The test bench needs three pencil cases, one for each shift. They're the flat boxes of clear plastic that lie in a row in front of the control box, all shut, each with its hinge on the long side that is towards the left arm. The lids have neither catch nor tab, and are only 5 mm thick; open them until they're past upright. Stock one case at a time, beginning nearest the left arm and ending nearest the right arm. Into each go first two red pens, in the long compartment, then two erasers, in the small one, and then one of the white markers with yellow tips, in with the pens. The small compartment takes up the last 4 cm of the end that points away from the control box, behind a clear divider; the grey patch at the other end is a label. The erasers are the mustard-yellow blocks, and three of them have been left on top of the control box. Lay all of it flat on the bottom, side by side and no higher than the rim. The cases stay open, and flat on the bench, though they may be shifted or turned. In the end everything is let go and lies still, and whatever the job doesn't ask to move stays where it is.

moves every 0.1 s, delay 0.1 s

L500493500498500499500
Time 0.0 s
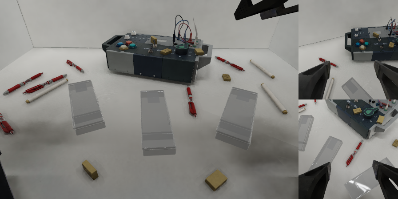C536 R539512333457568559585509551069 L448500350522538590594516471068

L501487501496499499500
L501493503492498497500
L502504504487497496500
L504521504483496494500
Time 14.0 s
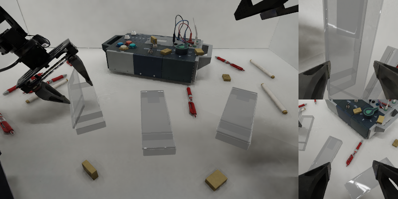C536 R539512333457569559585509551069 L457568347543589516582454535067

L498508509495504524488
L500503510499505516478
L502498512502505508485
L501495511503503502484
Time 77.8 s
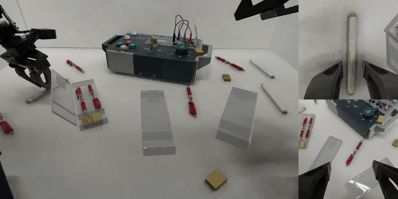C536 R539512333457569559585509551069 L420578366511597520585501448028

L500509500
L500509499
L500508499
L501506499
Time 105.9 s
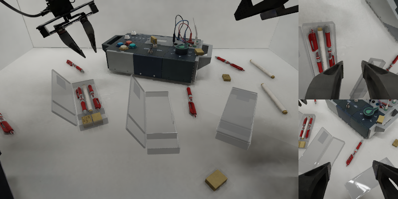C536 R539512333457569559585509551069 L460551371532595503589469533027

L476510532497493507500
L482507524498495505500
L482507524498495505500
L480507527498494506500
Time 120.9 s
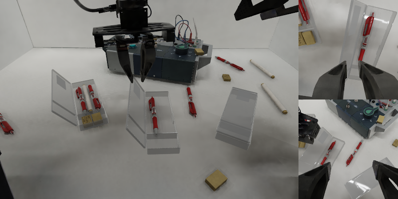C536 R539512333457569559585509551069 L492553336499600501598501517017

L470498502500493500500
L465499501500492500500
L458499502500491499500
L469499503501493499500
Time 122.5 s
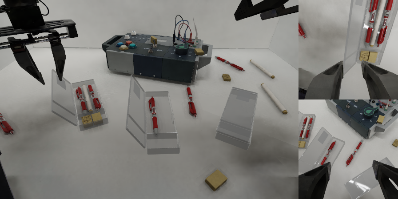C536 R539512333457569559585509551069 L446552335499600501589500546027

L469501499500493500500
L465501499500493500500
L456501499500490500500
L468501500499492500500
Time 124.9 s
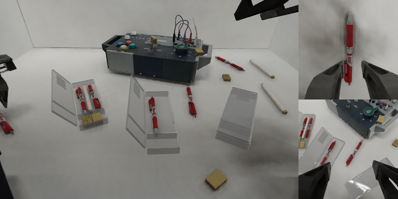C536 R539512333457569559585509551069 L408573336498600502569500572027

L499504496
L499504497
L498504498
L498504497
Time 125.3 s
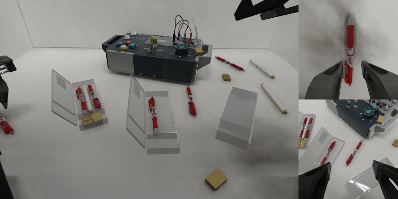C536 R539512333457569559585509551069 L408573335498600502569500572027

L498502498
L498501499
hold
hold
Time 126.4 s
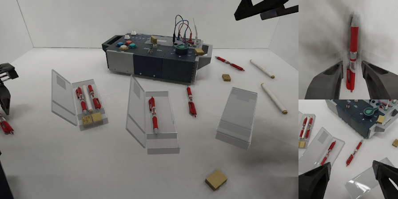C536 R539512333457569559585509551069 L407578335498600500568501573027

L500507503
L500507503
L500507503
L500506503
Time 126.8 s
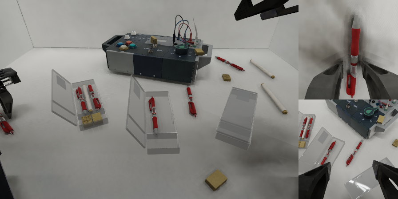C536 R539512333457569559585509551069 L407581334498600500568501573027

L500505503
L500504503
L500503503
L500503503
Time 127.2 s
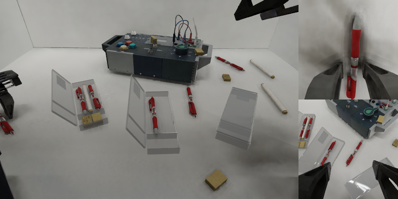C536 R539512333457569559585509551069 L407582334498600500568501573027

L500502503
L500502503
L500502503
L500502503
L500502503
L500502503
L500502503
L500502504
L500502503
L499502503
L500502503
L500502503500500500473
L500502503500500500473
L499502501500501500485
L499501501500501500491
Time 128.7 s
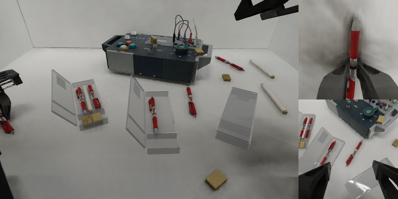C536 R539512333457569559585509551069 L408582335498600501568501574009

L499501501500501500491
L500501500500501500491
L501492500
L503483501
L508468502500503500491
L514457503501506500491
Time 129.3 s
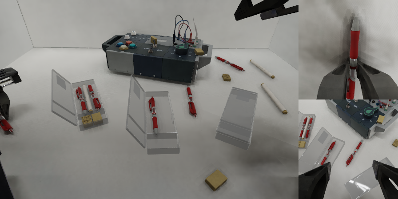C536 R539512333457569559585509551069 L408578335498600500568501574009

L525450504501510500491
L533446504501512500491
L542449503500514500491
L547453504501514500491
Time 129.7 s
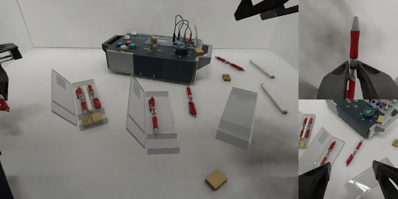C536 R539512333457569559585509551069 L418561334499600499576501566009

L547468506502513500491
L545482507502511501491
L543490507501510501491
L529493507502508500491
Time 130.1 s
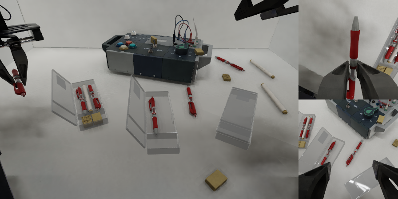C536 R539512333457569559585509551069 L432554335499600499582501557009

L530495506502508500491
L534496507502507500491
L544496507501510500491
L531497505501508500491
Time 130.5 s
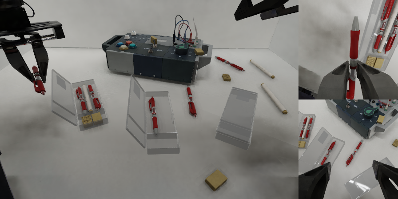C536 R539512333457569559585509551069 L443553335499600500586501550009

L531497505501507500491
L535498506501507500491
L544498505501509500491
L532497504501507500491
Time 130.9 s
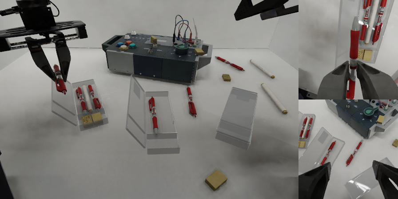C536 R539512333457569559585509551069 L456553336499600500590501543009

L532497504501507500491
L537497505501508500491
L545497505501510499491
L533497504501508499491
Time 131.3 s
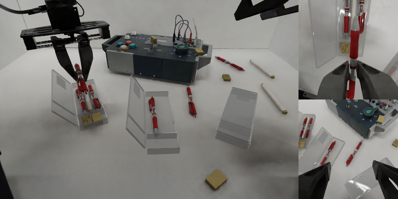C536 R539512333457569559585509551069 L465553336499600500593501537009

L533497504501506499491
L537496504501507500491
L546496504501509499491
L534496502501507499491
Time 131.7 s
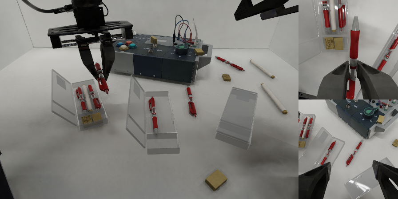C536 R539512333457569559585509551069 L478553337499600500596501529009

L534496503501507499491
L539496504501507499491
L547496503501509499491
L535496501501507499491
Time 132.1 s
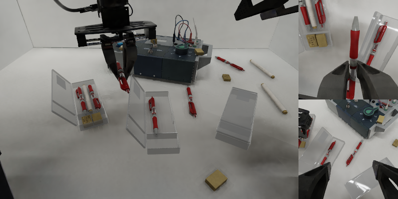C536 R539512333457569559585509551069 L487553338499600500597501523009

L534501501501507499491
L537505503501508499491
L544508502501509499491
L541516501502510499491
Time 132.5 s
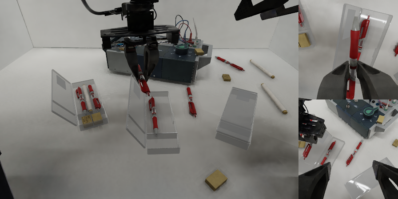C536 R539512333457569559585509551069 L498556338498600500599502516009

L535523501502510499491
L530526502502509498491
L523517502502508498491
L517514501501506498491
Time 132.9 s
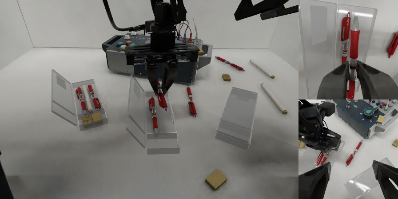C536 R539512333457569559585509551069 L508566338498600500600502506009

L513513501501505498491
L512512501502504498491
L511509501502504498491
L511506501502504498491
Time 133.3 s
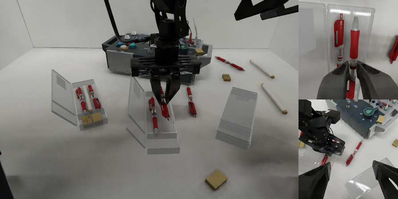C536 R539512333457569559585509551069 L509573338498600500600502504009

L511504501502504498491
L511503500501504498491
L510502500501503498491
L510502500501503498491
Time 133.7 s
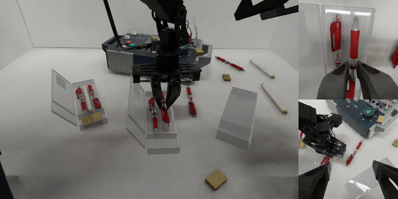C536 R539512333457569559585509551069 L510576338498600500600502502009

L511501501502503498491
L510499501502503498491
L510495501502503498491
L509493501502502498491
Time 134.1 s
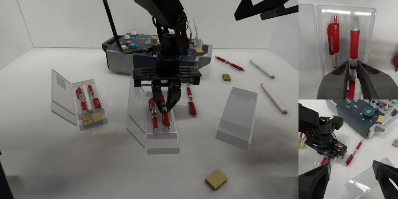C536 R539512333457569559585509551069 L510578338498600500600502501009

L509493501502502498491
L509493500501502498491
L509493500501503498491
L507494500
L506495500
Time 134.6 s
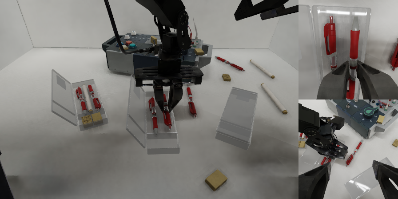C536 R539512333457569559585509551069 L512578338499600501600501499009

L503496501
L502497501
L502497501
L501497501
L501498501
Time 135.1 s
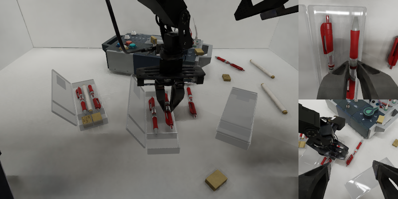C536 R539512333457569559585509551069 L512577338500600501600500499009

hold
hold
hold
L500499500500500500514
L499500500500500501507
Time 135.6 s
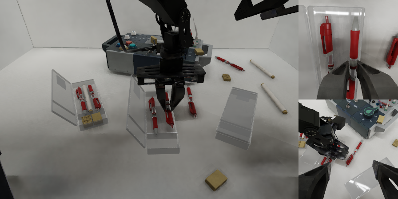C536 R539512333457569559585509551069 L512577338500600501600500499011

L500500500500500500505
hold
hold
hold
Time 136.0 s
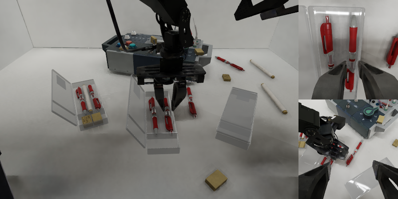C536 R539512333457569559585509551069 L512577338500600501600500499017

hold
L499488502
L499476503
L499462512502507498500
L499454521503514496500
L497452532504518494500
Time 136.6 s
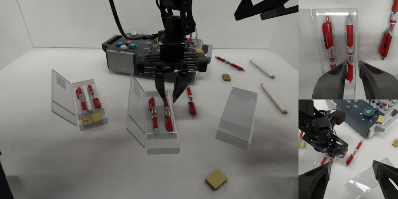C536 R539512333457569559585509551069 L513566340502600503599498488017

L495453541504518494500
L493465545504516495500
L494476544504514495500
L495484541503512495500
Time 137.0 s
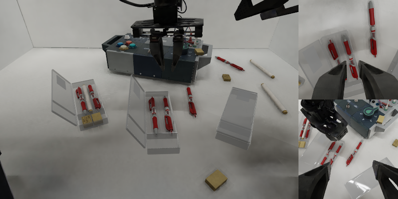C536 R539512333457569559585509551069 L512553352509599506594493467017

L495488542503512496500
L495493543503512497500
L494497544503512497500
L493498544503512497532
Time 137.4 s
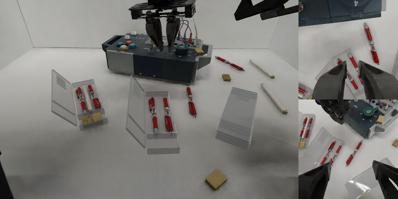C536 R539512333457569559585509551069 L511546367517598509585490448017

L494498544504512497532
L494498544504512497520
L494498544504512498500
L494498544504512498500
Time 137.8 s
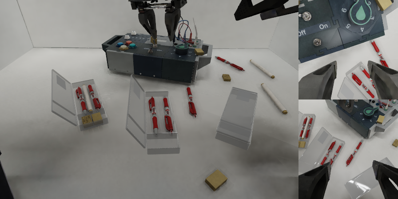C536 R539512333457569559585509551069 L510544380521597512576491435048

L494497545504512497500
L493497545504512497500
L493496545505512497500
L493496544505512497500
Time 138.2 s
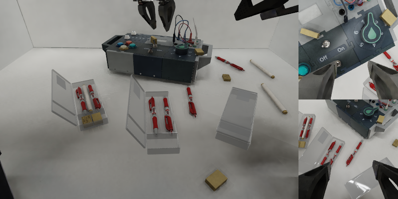C536 R539512333457569559585509551069 L509540397527595514561494421048

L494497544505513497500
L494499542505512497500
L494501537505511497500
L494502526503507497500
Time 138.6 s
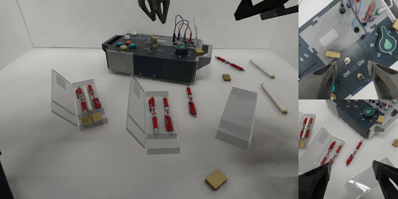C536 R539512333457569559585509551069 L507539410532593516547499412048

L495509516502505498500
L497515510502503498500
L498516508502503499500
L497517507501502499500
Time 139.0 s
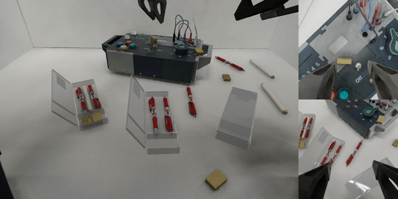C536 R539512333457569559585509551069 L507540414535592518541502409048

L495518506500502499500
L495516506
L495516505499501499500
L495517504
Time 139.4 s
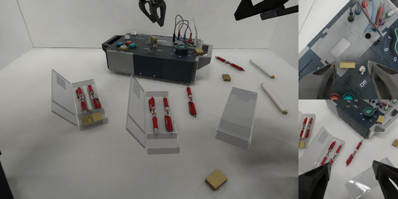C536 R539512333457569559585509551069 L507543416536591518538503408048

L495514505500501499500
L496510505
L495508503
L496508501
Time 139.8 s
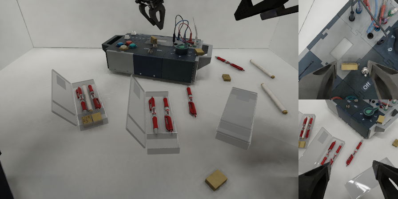C536 R539512333457569559585509551069 L507546417537591518536504407048

L495508501
L495507501
L495507501
L496505501
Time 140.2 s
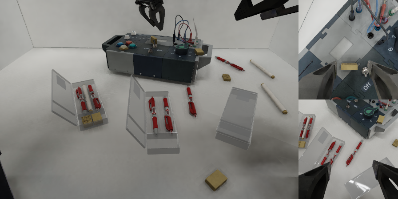C536 R539512333457569559585509551069 L507546417537591518537503407048

L497504501
L499503500
L500502500
hold
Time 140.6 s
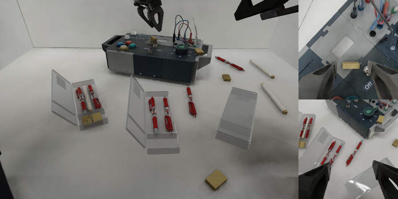C536 R539512333457569559585509551069 L506548417537591517537502407048

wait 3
L500498501
L501497501
L501498500
L501497501
L501499500
hold
hold
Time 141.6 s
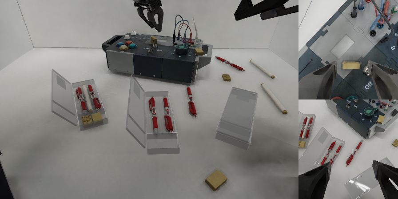C536 R539512333457569559585509551069 L506548417537591517537502407048

hold
L500505499
L498512499
L499510498
L499509498
L499509498
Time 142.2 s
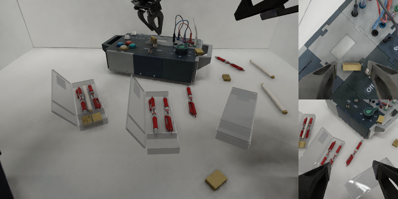C536 R539512333457569559585509551069 L506550417537591518537503407048

L499510498
L499511498
L499511498
L499512498
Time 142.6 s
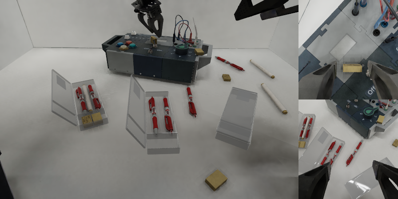C536 R539512333457569559585509551069 L506552417538591519537504407048

L498511498
L498513497
L498511497
L498510497
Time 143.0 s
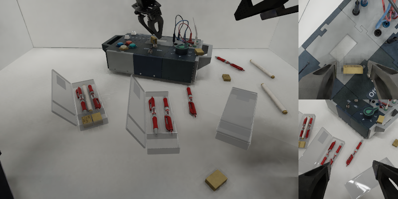C536 R539512333457569559585509551069 L506554418538591519537504407048

L498509497
L498508497
L498508497
L498506498
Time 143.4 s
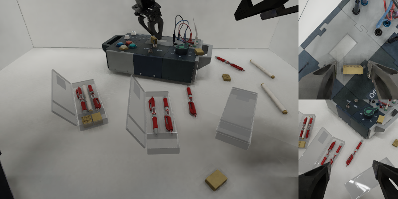C536 R539512333457569559585509551069 L506555417538591518537504407048

L498505498
L498504499
hold
hold
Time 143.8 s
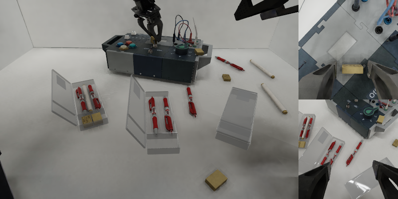C536 R539512333457569559585509551069 L506556417537591518537503407048

hold
hold
R503492501 L501500500
R506483501498501500500 L501501500
R512485504492504499500 L500500500500500501460
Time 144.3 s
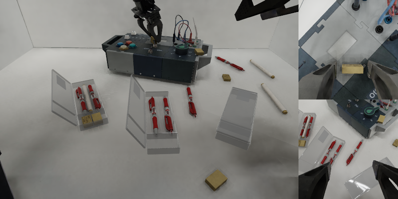C536 R539511333457569558585509552069 L506557417537591517537502407048

R517492505487506497500 L501499500500500501460
R523506507483508496500 L501489500501500500465
R527515507482508495500 L502480499501500500468
R529519507483509495500 L502467494501500503468
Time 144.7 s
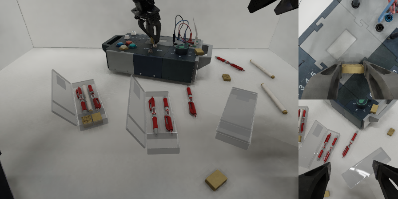C536 R547513335466581547589513543069 L505557416536592516537502407032

R528519507484508496500 L503455490501501505468
R520513506488506497500 L506453491503502504490
R519512506489506497500 L510460479503504506490
R519512505490506496500 L509468469502505508490
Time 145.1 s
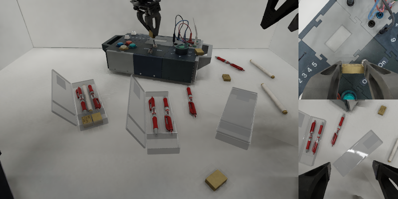C536 R554519337473589536593515533069 L504549413530594515536503407032

R521514505489506496500 L509472460501505509490
R522513506489506495500 L509482456500505509490
R522513506489507495500 L507490455500505509490
R522513506490507495500 L506495455501504509490
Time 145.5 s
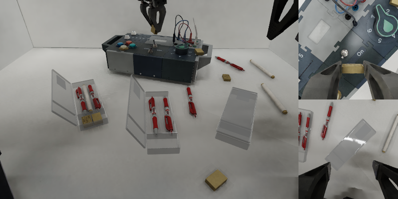C536 R562526339481595523596513524069 L505544399519597512530506405032

R515507505494505497500 L504495470501503506490
R515507505494505496500 L504495470501503506490
R517509505492506495500 L503498465500503508490
R521513505490507494500 L504498458500504509490
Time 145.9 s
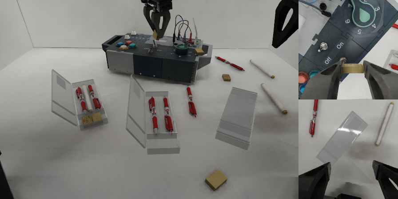C536 R568531341487598514598510517069 L505545388511599511527508404032

R516508504494505496500 L506497467500504506490
R516507504494505496500 L506498467500504506490
R519509504493506495500 L503499465500503507490
R522512505491507494500 L503500458500504508490
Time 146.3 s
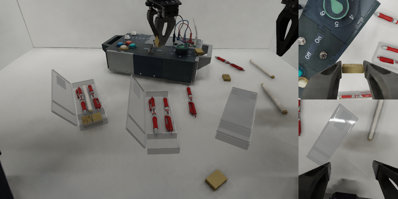C536 R573535342493600506599506511069 L506546378504599509523508403032

R516507504494505496500 L505498468500503506490
R509502502497503498500 L505498467500504506490
R504498502 L501500464499503508490
R502497502 L501502458499504509490
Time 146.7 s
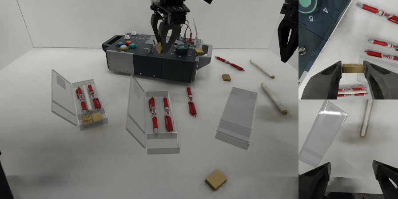C536 R577539343497600499600503507069 L507547365495600508519509402032

R502497502 L503500468499504506490
R502497501 L503500467499504507490
R501497501 L500500464499503508490
R501498500 L502502457499504509490
